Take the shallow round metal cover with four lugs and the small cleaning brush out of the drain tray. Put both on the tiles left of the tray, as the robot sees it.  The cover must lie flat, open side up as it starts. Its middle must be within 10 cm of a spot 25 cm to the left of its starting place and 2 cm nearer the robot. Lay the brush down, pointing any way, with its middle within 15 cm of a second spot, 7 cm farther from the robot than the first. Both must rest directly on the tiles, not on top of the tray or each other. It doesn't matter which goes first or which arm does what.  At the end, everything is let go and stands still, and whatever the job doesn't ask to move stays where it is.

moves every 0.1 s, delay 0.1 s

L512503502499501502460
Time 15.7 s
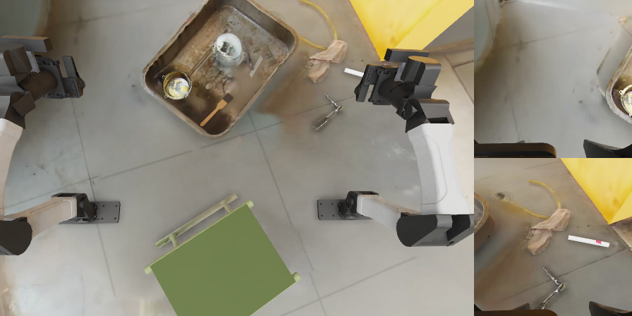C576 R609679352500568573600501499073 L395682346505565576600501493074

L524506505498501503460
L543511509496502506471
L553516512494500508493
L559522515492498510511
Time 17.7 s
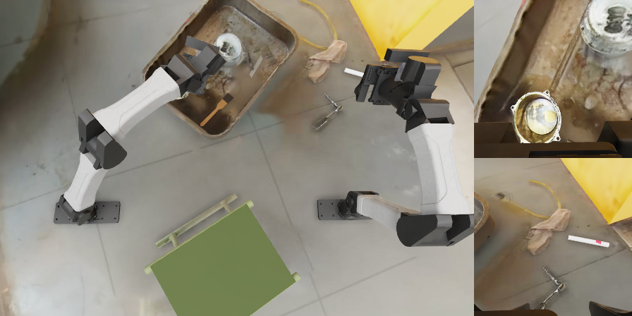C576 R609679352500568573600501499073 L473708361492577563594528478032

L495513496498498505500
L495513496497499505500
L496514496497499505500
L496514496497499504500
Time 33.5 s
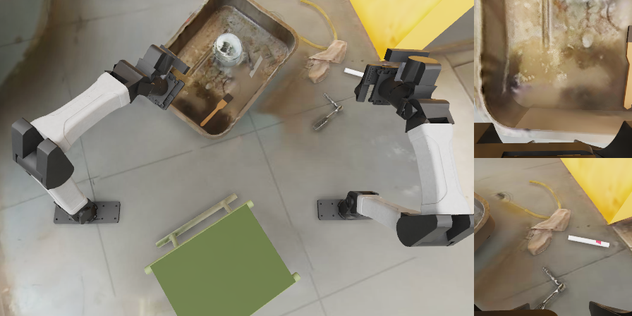C576 R609679352500568573600501499073 L459709349522589541574512434048

L581495508498506490500
L573502505497506491500
L566507503497505492500
L552514502498503495500
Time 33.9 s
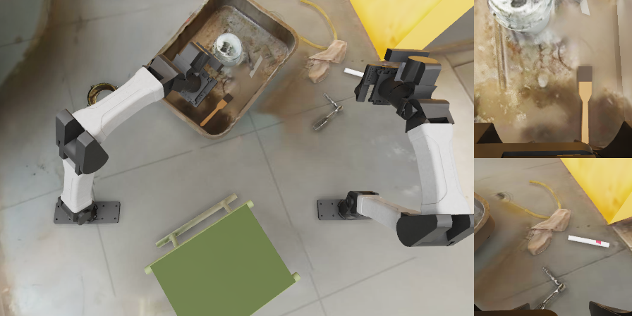C576 R609679352500568573600501499073 L483711351533587536569504428048

L543518501499501497500
L532518501
L525515502
L517506504502498497500
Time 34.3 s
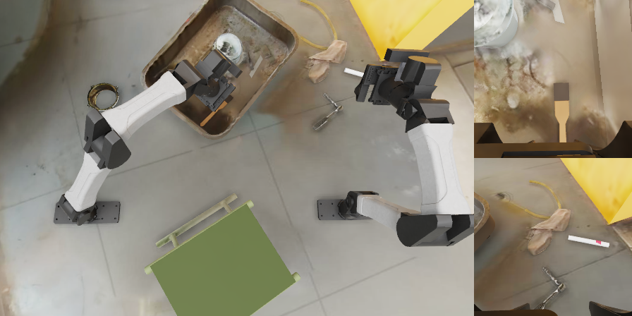C576 R609679352500568573600501499073 L493719349533589532567501426048

L512498506503498497500
L511493508504498496500
L510492509504499496500
L510493508504499496500
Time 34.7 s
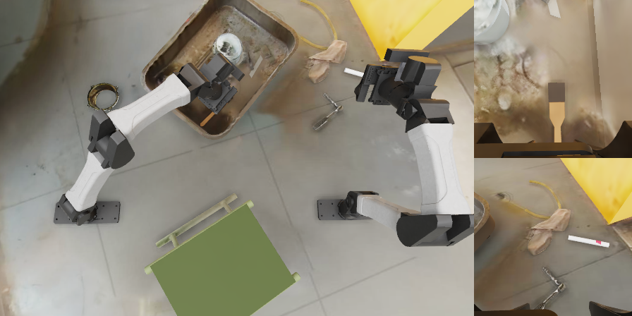C576 R609679352500568573600501499073 L494720349533589532568501427048

L510493508504499496500
L509494508504499497500
L508496506504500497500
L505498504
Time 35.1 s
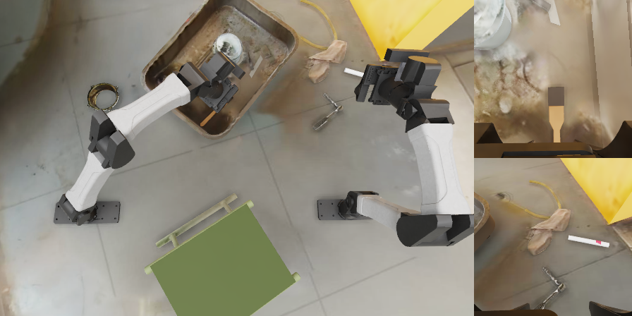C576 R609679352500568573600501499073 L496719350535587534569500427048

L502501502
L499502500
L497503499
L496503498
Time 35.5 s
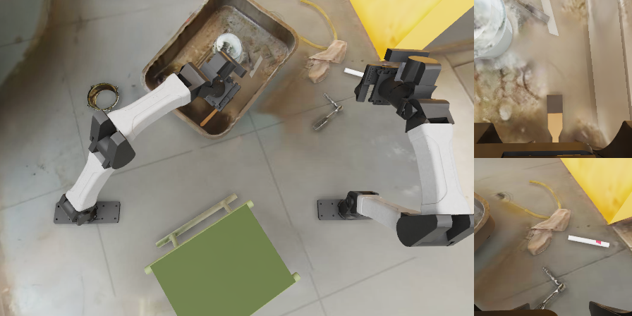C576 R609679352500568573600501499073 L498718351537586536569501427048

L496503498
L497501498
L499496500
L500495501
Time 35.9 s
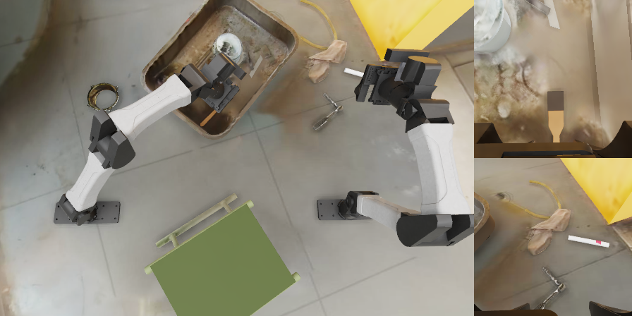C576 R609679352500568573600501499073 L497720351535587535569501427048

L500495501
L500495501
L500495501
L500495501
L500495500
L500495500
L500495500
L500495501
L501498501
L503501501
L503503502
L504505503501499499500
L505508504
L505510504
L505513503
L505517503
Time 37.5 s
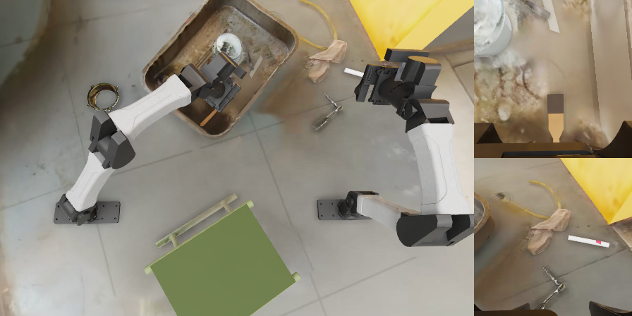C576 R609679352500568573600501499073 L498720352536586536569501427048

L504519502499498500500
L504522502
L504526502
L503527501
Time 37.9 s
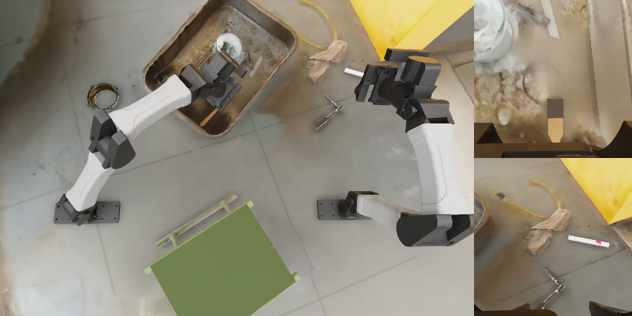C576 R609679352500568573600501499073 L499719353538584538569501428048

L503530501498498502500
L502534500497498502500
L501536499497499503500
L500536499497499503500
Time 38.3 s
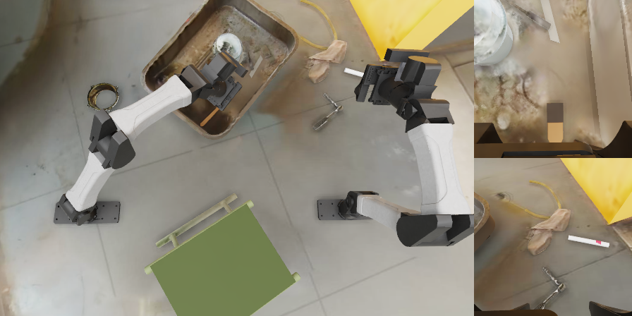C576 R609679352500568573600501499073 L500721354539584539569501428048

L501535500497499503500
L501534500497499503500
L501534500497499503500
L501536499497499503500
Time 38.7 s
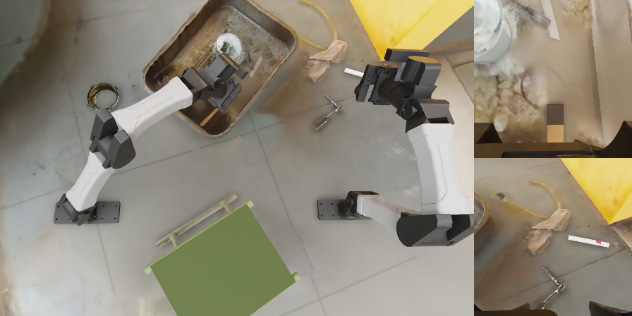C576 R609679352500568573600501499073 L500723354539583539569501428048

L500536499496499504500
L500538499496499504500
L500538499496499504500
L500534499497499503500
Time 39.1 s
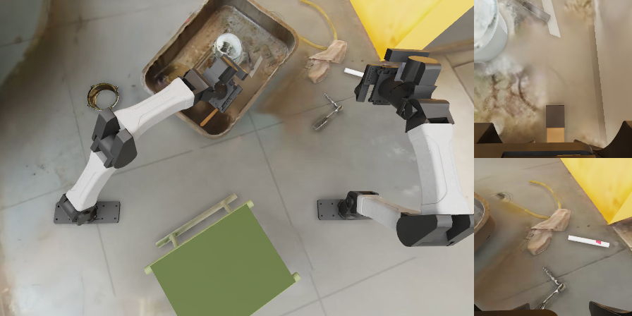C576 R609679352500568573600501499073 L500726354539584538569501428048

L501532499497499503500
L500534499497499503500
L500534499497499503500
L499536499497499503500
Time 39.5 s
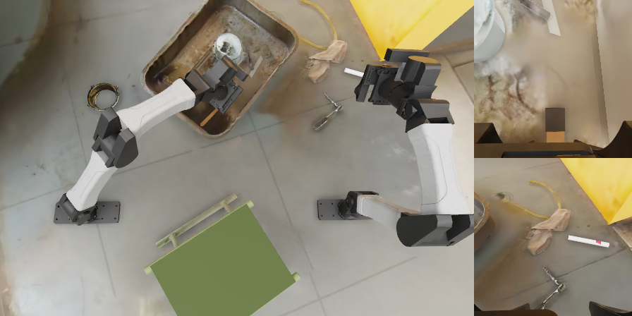C576 R609679352500568573600501499073 L501728355539584539569501428048

L499537498497499503500
L498538498496499504500
L498535498496499504500
L498532498496499504500
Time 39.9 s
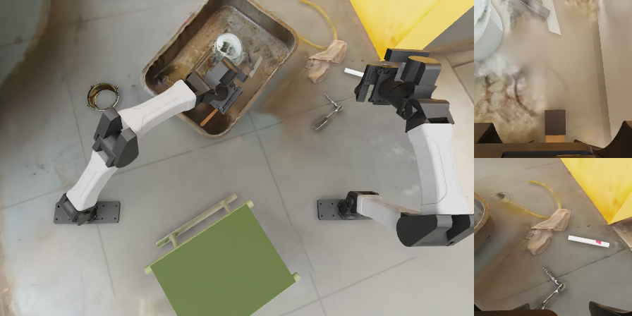C576 R609679352500568573600501499073 L501729355539583539569501428048

L500500500500500500500
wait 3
L500502500500500500460
L500502500500500500460
L500502500500500500466
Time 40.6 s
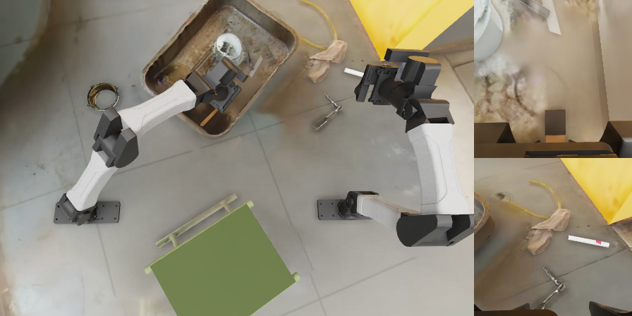C576 R609679352500568573600501499073 L501729355539583539569501428028

L500502500500500500481
L500501500500500500481
L500502500500500500481
L500493500
L500486500
L500479500
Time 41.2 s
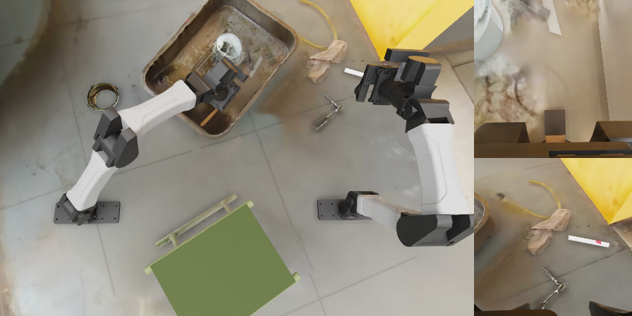C576 R609679352500568573600501499073 L501729355539583539569501428020

L500473500
L500480499
L497491497
L495500495497500503490
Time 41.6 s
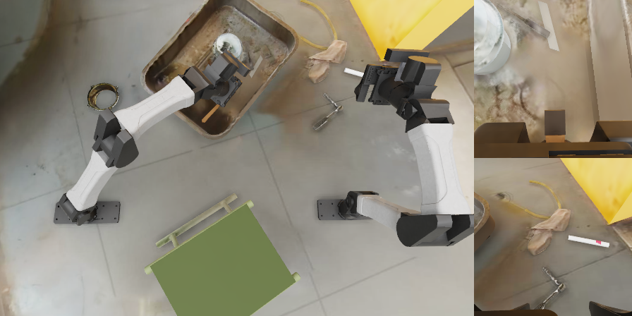C576 R609679352500568573600501499073 L503722357541581541569501428020

L495502495497500503490
L496501497498500502490
L498501498
L499501498
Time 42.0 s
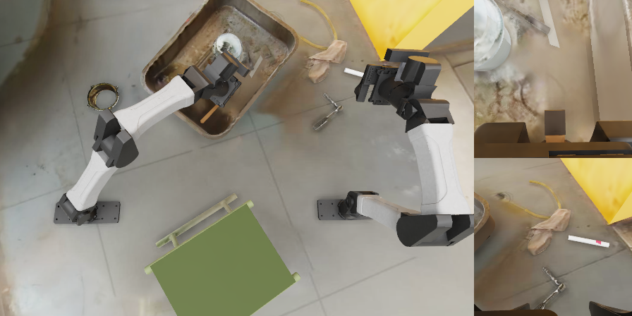C576 R609679352500568573600501499073 L502722355540583540569501428020

hold
L500503500
L500505499
L499506499
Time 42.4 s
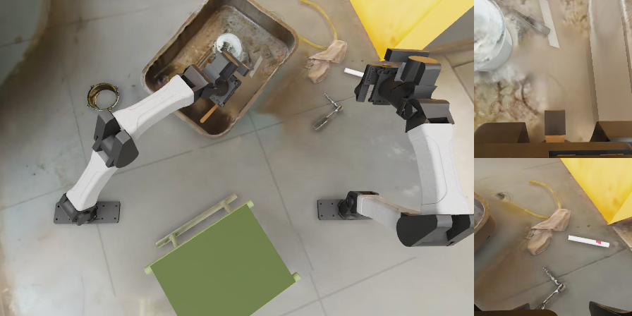C576 R609679352500568573600501499073 L502721355540583540569501428020

L500505499
L500505499
L500505500
L500505500
L500505500
L500504500
L500502500
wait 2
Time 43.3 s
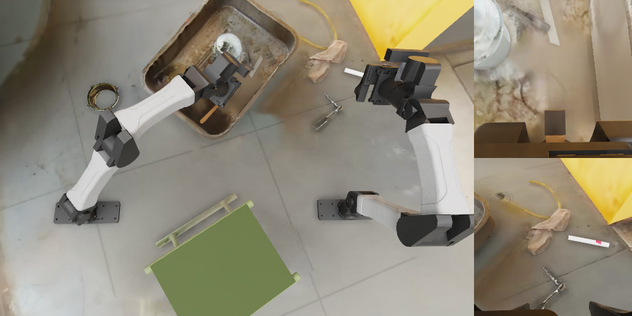C576 R609679352500568573600501499073 L502722355539583539569501428020

hold
L500485500502500498490
L500472500504500496490
L493451503507500492490
L485431506509500489490
L464430514508501491490
L447437526508502492490
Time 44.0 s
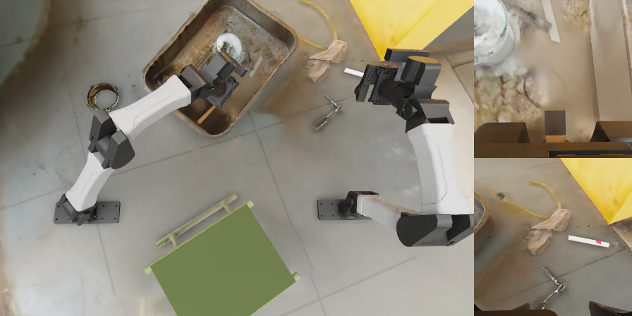C576 R609679352500568573600501499073 L498714354542582540569500428020

L430458532505503496490
L422480531502504501490
L425492526500506503490
L430494520499508503490
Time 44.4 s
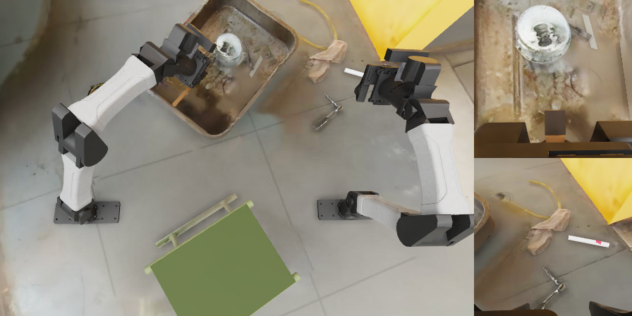C576 R609679352500568573600501499073 L476706366541580543571501430020

L431490516499510502490
L430485514500510502490
L429483515500510502490
L427484515500509502490
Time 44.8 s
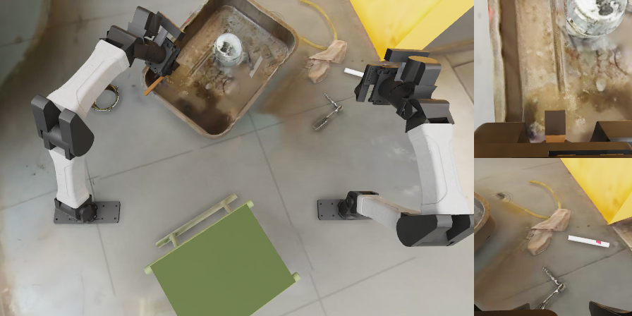C576 R609679352500568573600501499073 L449709375539584537569500427020

L428484516500509503490
L430486519501510503490
L432494520501510503490
L431504517500510504490
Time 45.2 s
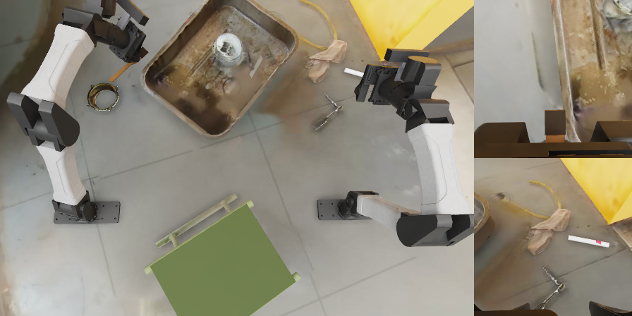C576 R609679352500568573600501499073 L427704382539584537567502426020

L432511514499510505490
L433512515501509505490
L443519514501509504490
L452526512501509504490
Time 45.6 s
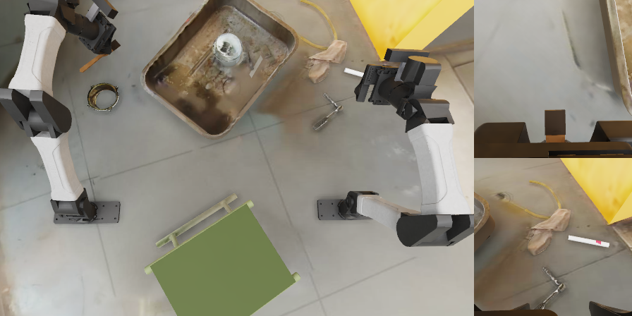C576 R609679352500568573600501499073 L403708389536586536564505423020

L470537508498508504490
L483545505495507503490
L495544504495507503490
L498542504496506503490
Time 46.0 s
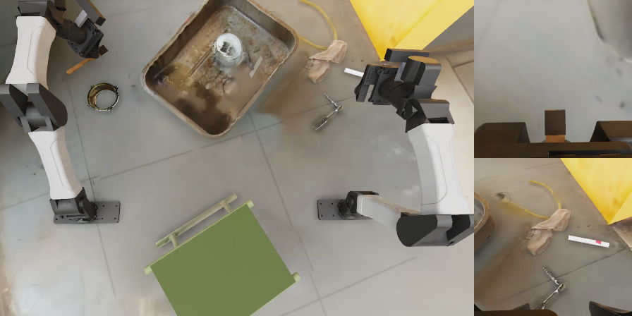C576 R609679352500568573600501499073 L391720390535589530560503420020

L498533505498504502490
L498528506499503502490
L499524505499502502490
L499522504
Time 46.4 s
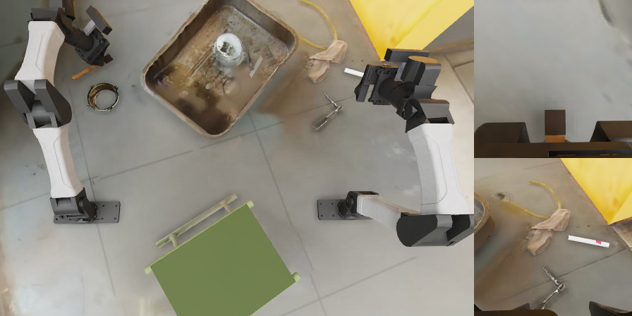C576 R609679352500568573600501499073 L391731390535590524558499418020

L499516504
L499511505
L499509505
L499508504
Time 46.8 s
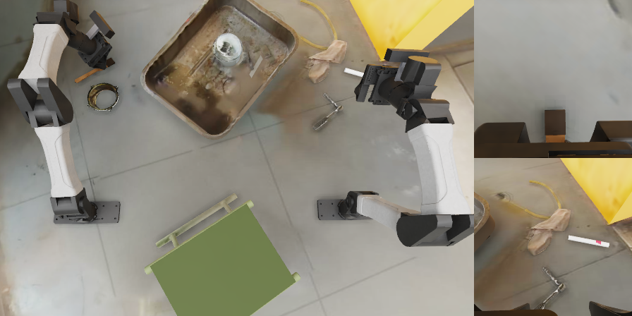C576 R609679352500568573600501499073 L391735390535591523558498418020

L499509503
L499509502
L499506502
L499505503
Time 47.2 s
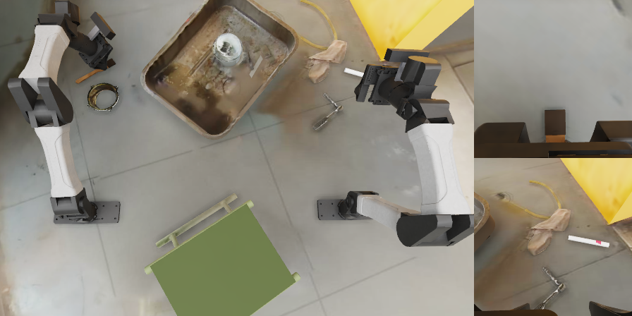C576 R609679352500568573600501499073 L391737390535591523558498418020

L499504502
L499502502
L499503502
L499503502
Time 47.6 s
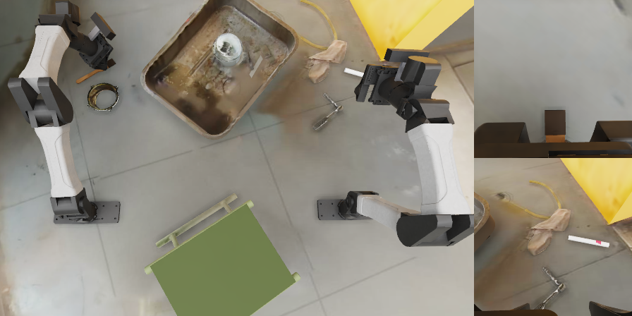C576 R609679352500568573600501499073 L391737390535591523557498418020

L499503501
L499502501
L499502500
L499502500
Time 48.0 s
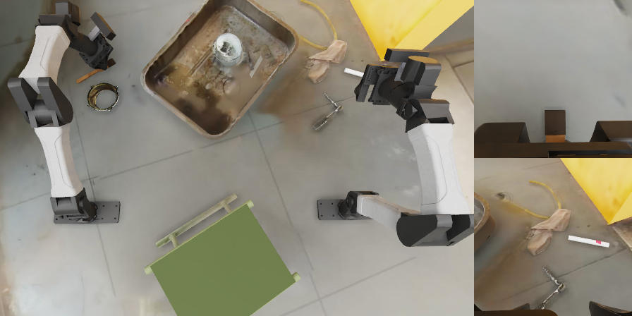C576 R609679352500568573600501499073 L391737391535591524557499418020

L500502500
L500500500499500500523
L501498499499500499523
L500488499500500499522
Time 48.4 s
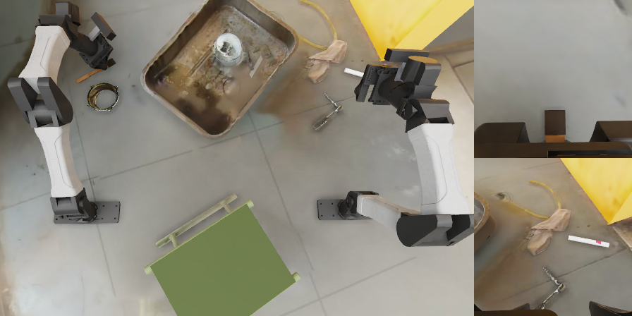C576 R609679352500568573600501499073 L390737391534591524557500418039

L501479498
L501461492501500499500
L501446489
L502435472500500499500
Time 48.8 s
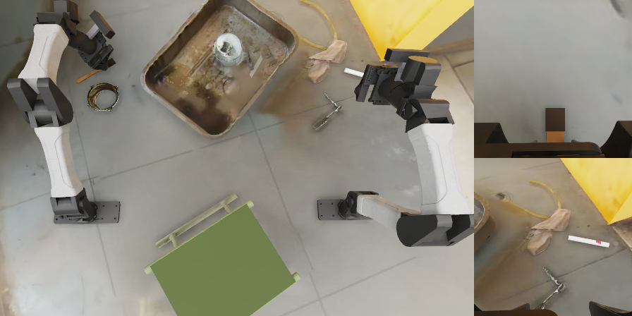C576 R609679352500568573600501499073 L390735390535591523557499418043

L502421460500500499500
L501417453
L501424449
L500444455
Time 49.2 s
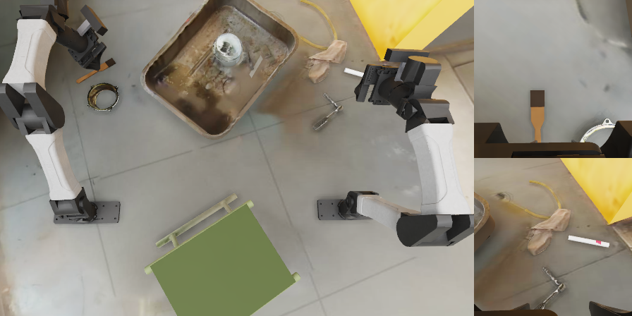C576 R609679352500568573600501499073 L391717380535591522557499418043

L501460462
L501477476
L500485485
L499487491
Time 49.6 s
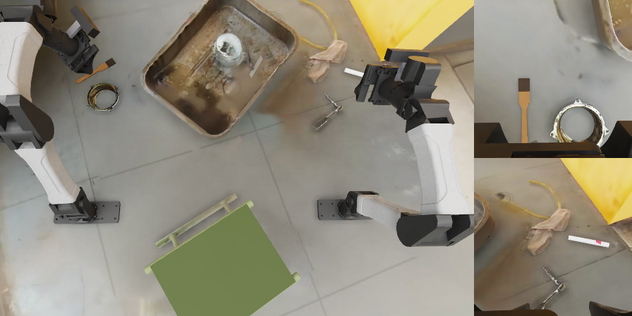C576 R609679352500568573600501499073 L392708370535591522556499417043

L499485494
L499486494
L500485494
L499486495
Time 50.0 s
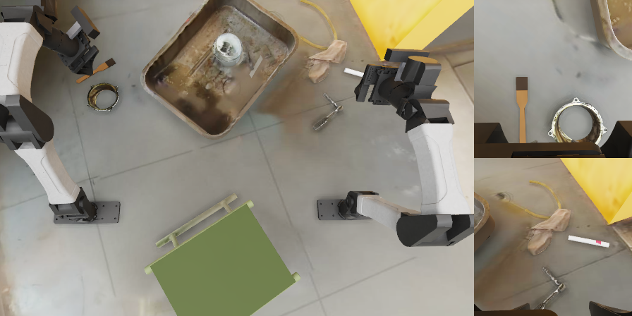C576 R609679352500568573600501499073 L392708369535591521556498417043

L500486497
L500489499
L501494501
L502498502
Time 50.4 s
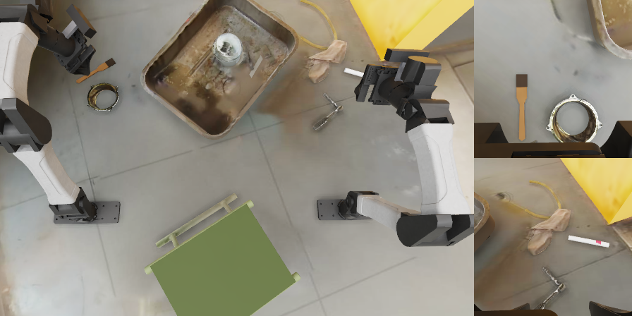C576 R609679352500568573600501499073 L391704368535591522557498418043

L501500503
L501500503
L500500503
L500501502
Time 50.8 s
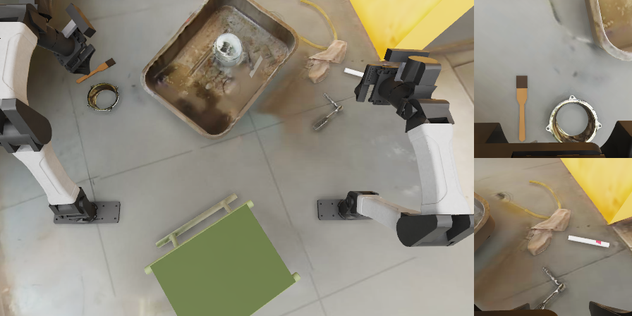C576 R609679352500568573600501499073 L392704368535591523556499417043

L500503501
L500504500
L500504500
L500504500
L500504500
L500504500
L500504500
L500504500
L500504500
L500504500
L500503500
L500503500
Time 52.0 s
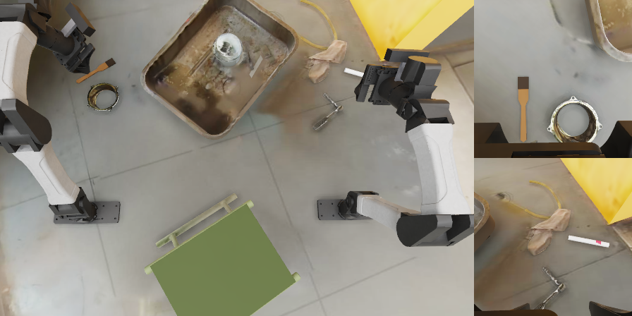C576 R609679352500568573600501499073 L392704369535591523556499417043

L500503500
L500502500
L500502500
hold
hold
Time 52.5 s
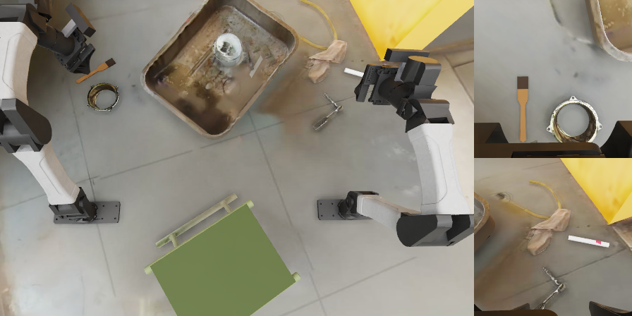C576 R609679352500568573600501499073 L392704368535591523556499417043

hold
hold
hold
hold
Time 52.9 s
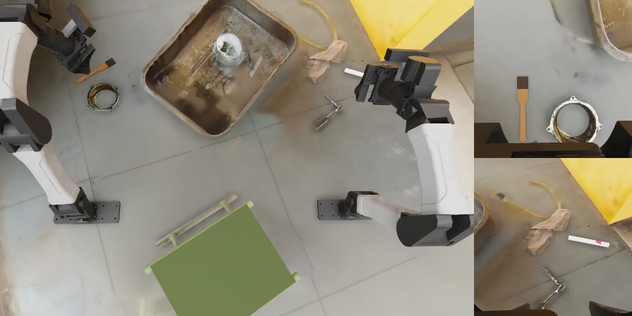C576 R609679352500568573600501499073 L392704368536591523556499417043

done
